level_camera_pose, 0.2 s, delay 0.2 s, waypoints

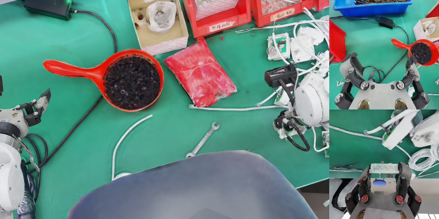R 310 982 156, 0 100 -1, 96 0 29, 71. L -310 823 190, -7 60 80, 99 -2 11, 120. Camera 1042, 0 98 19, 100 0 0
R578746289500600499596500529071 L423706297493560580599498511120

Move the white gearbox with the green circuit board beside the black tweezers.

R577745289500600499596500529030
